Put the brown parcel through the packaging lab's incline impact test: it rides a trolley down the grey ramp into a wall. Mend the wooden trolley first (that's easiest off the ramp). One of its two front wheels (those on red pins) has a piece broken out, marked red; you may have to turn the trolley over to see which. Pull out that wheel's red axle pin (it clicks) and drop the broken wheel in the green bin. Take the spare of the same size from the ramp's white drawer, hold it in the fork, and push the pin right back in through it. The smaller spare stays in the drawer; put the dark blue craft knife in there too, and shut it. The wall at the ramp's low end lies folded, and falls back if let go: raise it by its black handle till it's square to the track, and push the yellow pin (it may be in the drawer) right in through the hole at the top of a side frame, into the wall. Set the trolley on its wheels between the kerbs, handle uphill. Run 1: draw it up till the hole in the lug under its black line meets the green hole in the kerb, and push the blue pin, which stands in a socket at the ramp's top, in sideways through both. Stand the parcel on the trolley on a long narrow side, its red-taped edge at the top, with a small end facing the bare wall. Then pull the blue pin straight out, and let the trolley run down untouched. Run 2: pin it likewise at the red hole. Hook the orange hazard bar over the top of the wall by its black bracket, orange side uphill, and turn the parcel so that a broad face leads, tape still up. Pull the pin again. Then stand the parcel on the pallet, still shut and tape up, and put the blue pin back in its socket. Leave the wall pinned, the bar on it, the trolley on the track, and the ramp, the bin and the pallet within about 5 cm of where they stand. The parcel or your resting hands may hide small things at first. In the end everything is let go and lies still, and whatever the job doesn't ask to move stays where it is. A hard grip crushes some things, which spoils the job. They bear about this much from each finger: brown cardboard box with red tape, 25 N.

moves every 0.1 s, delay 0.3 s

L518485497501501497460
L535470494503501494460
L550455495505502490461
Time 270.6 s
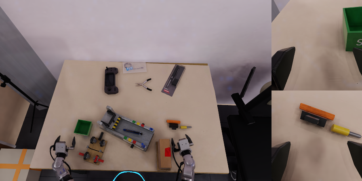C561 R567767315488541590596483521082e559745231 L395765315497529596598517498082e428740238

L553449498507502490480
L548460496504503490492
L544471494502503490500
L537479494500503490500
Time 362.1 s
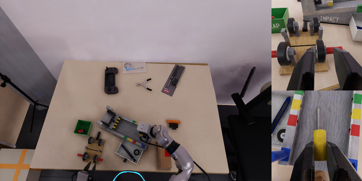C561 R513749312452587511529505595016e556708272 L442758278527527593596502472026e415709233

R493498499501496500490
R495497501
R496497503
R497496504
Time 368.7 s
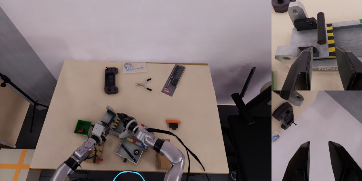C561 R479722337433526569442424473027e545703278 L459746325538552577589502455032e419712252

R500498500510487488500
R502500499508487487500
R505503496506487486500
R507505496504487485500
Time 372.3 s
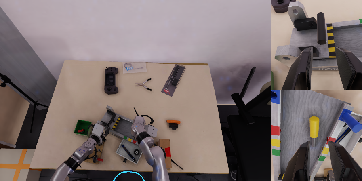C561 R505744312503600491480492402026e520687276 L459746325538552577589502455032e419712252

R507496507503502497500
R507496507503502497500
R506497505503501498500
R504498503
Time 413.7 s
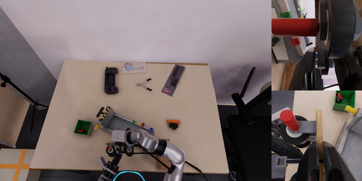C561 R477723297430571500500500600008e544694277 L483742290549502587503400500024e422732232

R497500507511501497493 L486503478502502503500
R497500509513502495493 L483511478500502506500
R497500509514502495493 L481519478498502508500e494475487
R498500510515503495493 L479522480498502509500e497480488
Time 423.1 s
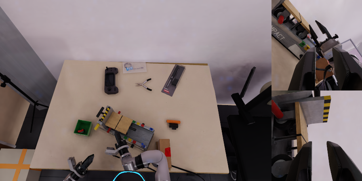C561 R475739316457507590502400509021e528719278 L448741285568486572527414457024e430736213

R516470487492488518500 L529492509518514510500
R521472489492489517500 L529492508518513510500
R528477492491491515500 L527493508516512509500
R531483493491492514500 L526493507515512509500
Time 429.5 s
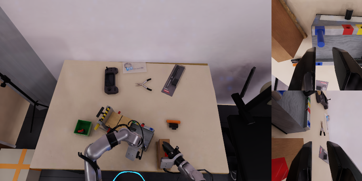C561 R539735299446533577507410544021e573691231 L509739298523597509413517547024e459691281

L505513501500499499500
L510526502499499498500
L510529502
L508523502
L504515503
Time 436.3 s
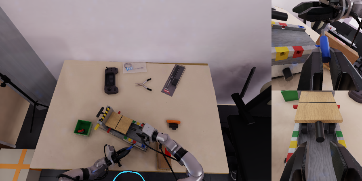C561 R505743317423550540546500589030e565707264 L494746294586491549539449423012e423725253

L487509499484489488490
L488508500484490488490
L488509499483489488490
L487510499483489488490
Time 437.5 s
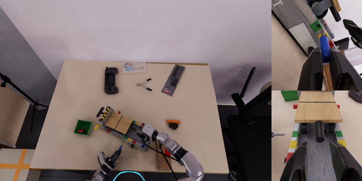C561 R505743317423550540546500589030e565707264 L480759296560505580535409479012e422731241

L505498505
L505496506501501499490
L504498502
L503498499e501503495
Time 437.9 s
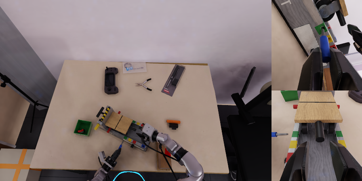C561 R505743317423550540546500589030e565707264 L480760298557508582532406486012e422733239

L502499497e501502494
L503498497
L503497497
L503498496
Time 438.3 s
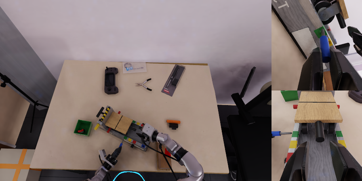C561 R505743317423550540546500589030e565707264 L480760299557507582532406486012e423734239

L503498496
L502498497
L501499498
hold
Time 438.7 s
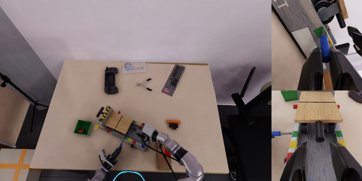C561 R505743317423550540546500589030e565707264 L481759299557507582532406486012e423734238

hold
hold
hold
R490509506
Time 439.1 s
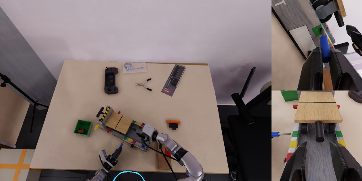C561 R505743317423550540546500589030e565707265 L481759299558506581531406485012e423734238

R481517512500499500500
R480518514
R486515512
R492510508
R493507505
R496504502
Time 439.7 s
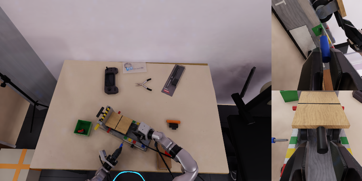C561 R499747320422549538544501590030e560710269 L481759299558507581531406485012e423734238

R497502500
R498502500500500499495
R498502499500499499495
R498502499500499500494
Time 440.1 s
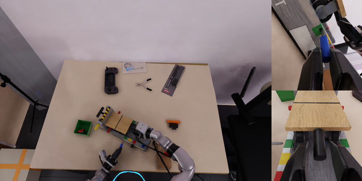C561 R497749322423550539545500589030e558712270 L481759299558507581531406485012e423734238

R499501499500499500494
R499500500500500500494
R499500499500500500494
R499500500500500500494
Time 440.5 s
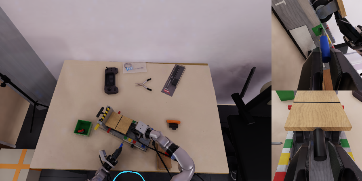C561 R497749322423550539545500589023e558712270 L481759299558507581531406485012e423734238

R500500500500500500494
R501500501500500500494
R500500500500500500495
R500500500500500500495
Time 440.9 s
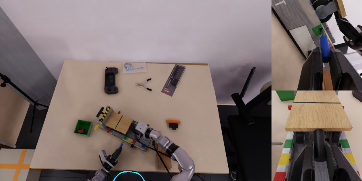C561 R497749322423550539545500589015e558712271 L481759299558507581531406485012e423734238

R508498496500500500507
R517497491
R524495489
R523496489
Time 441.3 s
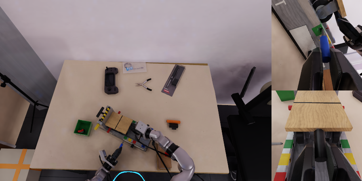C561 R497749322423550539545500589015e558712270 L481759299558507581531406485012e423734238

R519496490
R515497492
R512497494
R510498495
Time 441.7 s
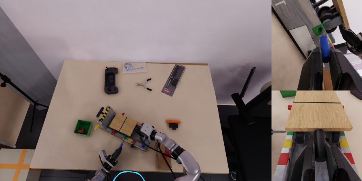C561 R504748318423550539545499589015e563710266 L481759299558507581531406485012e423734238

R509498495
R508498496
R508498496
R508498496
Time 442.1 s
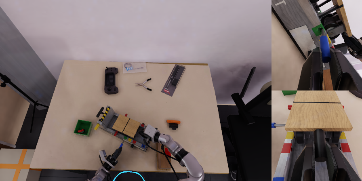C561 R508747316423550539545499589015e566708263 L481759299558507581531406485012e423734238

R507498497
R504499498
R502499499
hold
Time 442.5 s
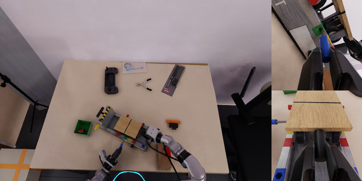C561 R511747315423550539545499589015e568708261 L481759299558507581531406485012e423734238

hold
hold
hold
hold
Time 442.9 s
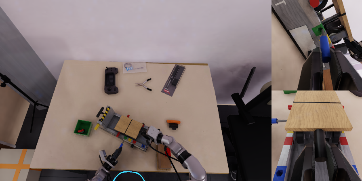C561 R512747315423550539545499589015e568707260 L481759299558507581531406485012e423734238

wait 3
L499502499499502501490
L499504498497505501490
L499504498497504501490
L500502500e501502492
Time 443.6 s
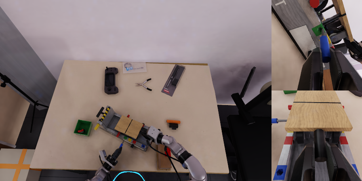C561 R512747314423550540545499589015e568707260 L481759299558507581532406485012e423734238

L500500503e504507490
L501498506
L501497508
L502499507
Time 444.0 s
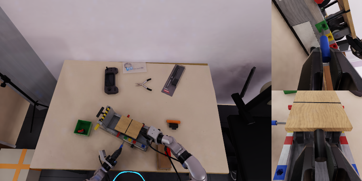C561 R512747314423550540545499589015e568707260 L481761297561510579532406488012e422733238

L503499508e506509496
L503499509e507511495
L503499510
L502499510
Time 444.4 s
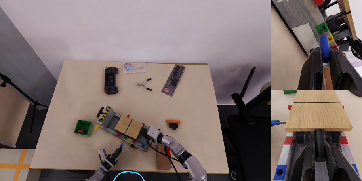C561 R512747314423550540545499589015e568707260 L482760299561510579532406487012e423735236

L502500508
L502500508e507508498
L503500509e509510497
L502499508
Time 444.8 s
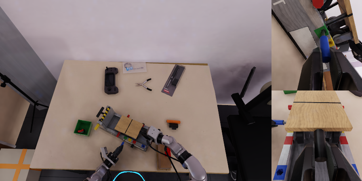C561 R512747314423550540545499589015e568707260 L483760302561510579533406486012e426738236

L502500508
L503499508
L502499507
L501500504e506507496
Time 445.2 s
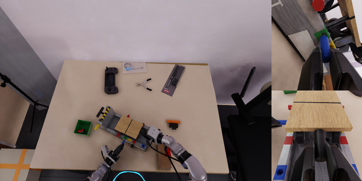C561 R512747314423550540545499589015e568707260 L484760304561510579532406486012e428740235

L500500502e506506495
L499499502
hold
hold
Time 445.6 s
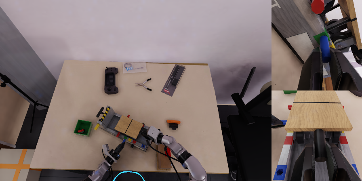C561 R512747314423550540545499589015e568707260 L485760305561509579532406486012e429741236

hold
hold
R500500500500501500516
R500500500500501500516
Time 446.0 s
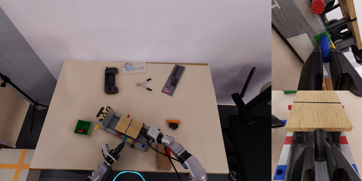C561 R512747314423550540545499589015e568707260 L485760306561510579533407486012e429742235

R500502499499501499510
R500503499
R500503499
hold
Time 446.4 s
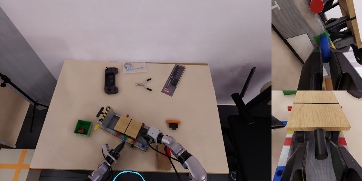C561 R512746315423550540546498589029e568707260 L485760306561510579533407486012e429742235

R512491495500501501500
R523481491501501502500
R524469497505505507540
R514462505508508512540
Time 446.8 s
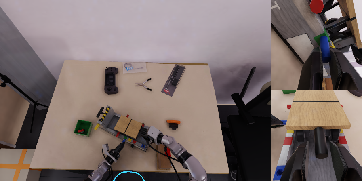C561 R512746314424551541546499589030e569707259 L485760306561510579533407486012e429742235

R510464505510512514535
R511468501510515514515
R512482486509517513505
R511491475508518512500
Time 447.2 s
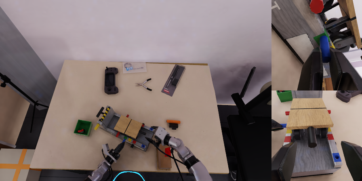C561 R520737314424542549554497584068e572703252 L485760306561510579533407486012e429742235

R511498466507519512500
R510500463506518511500
R505499473505511508500
R506500472505511507500
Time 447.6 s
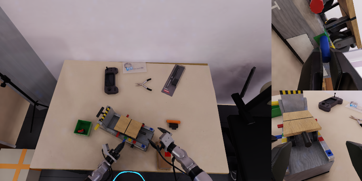C561 R526733309434528569572498570078e575699242 L485760306561510579533407486012e429742235

R510505468505515508500
R508505472503511506500
R506502470504511508500
R509505467504514508500
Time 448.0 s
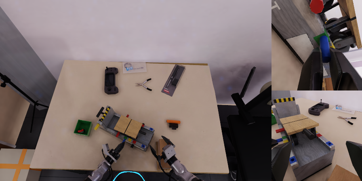C561 R529734299446518582584501554078e575697236 L485760306561510579533407486012e429742235

R507506470502511507500
R506503469504511508500
R511505465503514508500
R506506469502510507500
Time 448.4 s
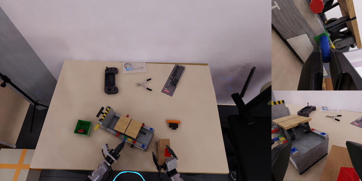C561 R532736290461510591592504539078e576699235 L485760306561510579533407486012e429742235

R508505468503511506500
R511507465503514507500
R507507470502510506500
R508506471503511505500e499520475
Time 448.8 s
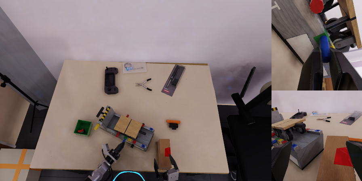C561 R535737281476502597597510524078e577706234 L485760306561510579533407486012e429742235

R511510468502513505500e496522462
R510523470502513501500
R505525482504507495500
R502527488501503493500
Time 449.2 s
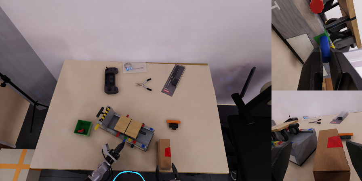C561 R539740271492498600598517508078e576714229 L485760306561510579533407486012e429742235

R501528489496501493500
R499526492496500493500e492511483
R497525493495499494500e492510482
R499522494495500496500
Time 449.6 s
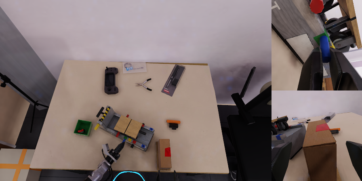C561 R541747266503493600599513498078e573723220 L485760306561510579533407486012e429742235

R498518495496499497500
R498516493495499498500
R497515493495499498500e494503486
R497514493495499499500e493503483
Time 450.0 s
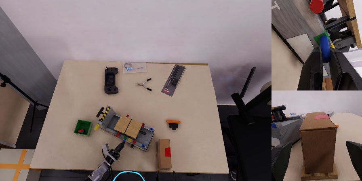C561 R541754266503493600600504498078e571727216 L485760306561510579533407486012e429742235

R498513493496500499500
R498511494497499499500
R497510493496499500500
R496507492496499501500
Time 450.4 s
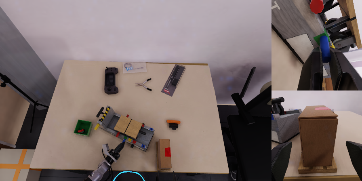C561 R542758266503495600600501497078e569729214 L485760306561510579533407486012e429742235

R495505492496499502500e497499492
R495505492496499502500e497499491
R496505492496499502500
R496504492496499502500
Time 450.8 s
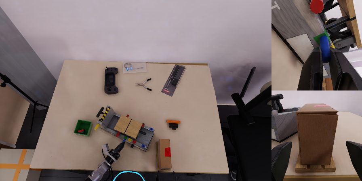C561 R542759267503494600600498497078e568730213 L485760306561510579533407486012e429742235

R496504493496499502500
R497502495
R498501498
hold
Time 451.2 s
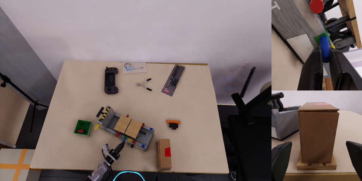C561 R542760265503496600600499497078e567730212 L485760306561510579533407486012e429742235

hold
hold
R501503514
R502505529499501500500
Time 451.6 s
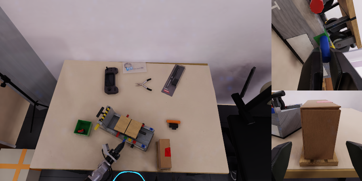C561 R541761265502498600600500498078e567730212 L485760306561510579533407486012e429742235

R502505525
R503504524
R502503528
R501501531
R501501525
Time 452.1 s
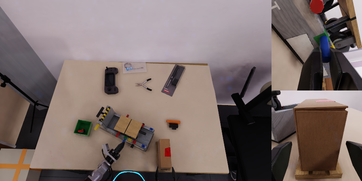C561 R541762272503499600600501497078e568731216 L485760306561510579533407486012e429742235

R501501517
R501499513
R501498508
R501498506
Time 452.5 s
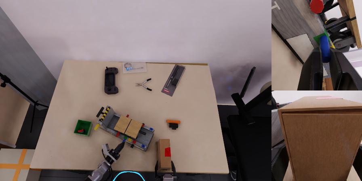C561 R542763280503500600600501497078e569733220 L485760306561510579533407486012e429742235

R501497504501501500494
R501497504501501500494
R501497503502500500488
R501497503502500499488
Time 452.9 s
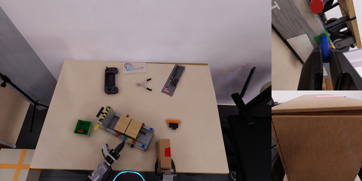C561 R542763282503501600600501497077e569733222 L485760306561510579533407486012e429742235

R501497503502500499488
R501498502501501500488
R500499501500500500488
R500499501500500500491
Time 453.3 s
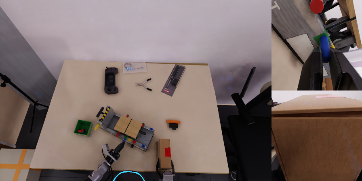C561 R542763283503501600600501497061e569733222 L485760306561510579533407486012e429742235

R500499501500500500494
R500500500501500500494
R500487501500500500504
R501475502500500501500
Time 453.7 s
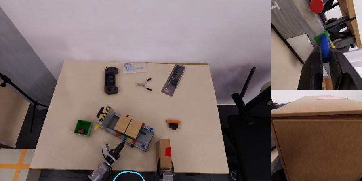C561 R542763283504500600600500496056e569733222 L485760306561510579533407486012e429742235

R505464511499497506500
R510461520499494511500
R515459529498491516500
R518458534498490519500e511453519
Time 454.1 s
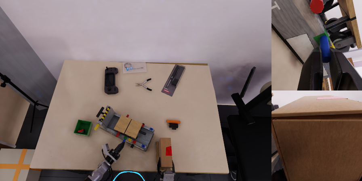C561 R543757284502500600600500498056e571728223 L485760306561510579533407486012e429742235

R513462533497489517500
R508464531497488515500
R496468526498485509500
R489474522497484505500
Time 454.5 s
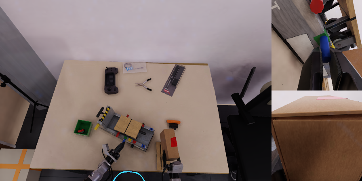C561 R547744293490503599598514510056e576714230 L485760306561510579533407486012e429742235

R480479518497482500500
R476480516498480497500
R474481515498479496500
R474480516498479496500
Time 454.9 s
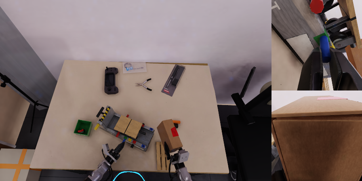C561 R545734302471505596593525527056e576701234 L485760306561510579533407486012e429742235

R475480517498480495500
R476480517499479495500
R476480516499479495500
R477480517498480494500
